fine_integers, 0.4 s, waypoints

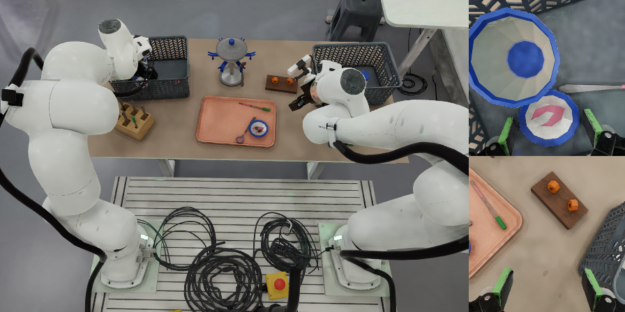R 479 -219 117, 49 18 -85, 58 -80 17, 81. L 617 402 25, 18 -2 -98, -10 -100 0, 81. Camera -226 25 1047, 45 0 -89, 1 -100 1
47867,-21935,11741,-28501,-9980,-8481,8120,61655,40226,2511,31153,-1545,2778,8120

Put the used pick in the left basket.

47523,-22266,11816,-28780,-9249,-8419,4129,61633,40247,3571,31139,-1543,2798,8120
